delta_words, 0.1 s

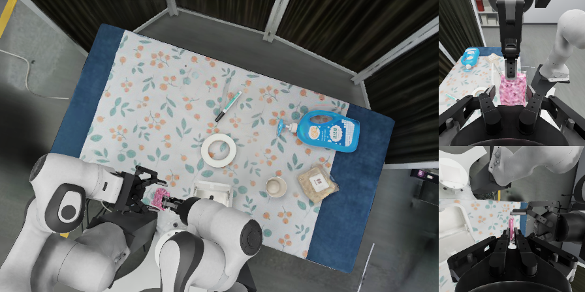R -134 1007 -52, -62 76 19, -73 -65 22, 9. L -168 1037 -42, 73 64 -23, -30 0 -95, 65. Camera 1372, 0 100 10, 100 0 0

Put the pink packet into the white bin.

R up 1 away 1 tipaway 0 close 9 L left 11 up 9 away 7 tipaway 0 open 15
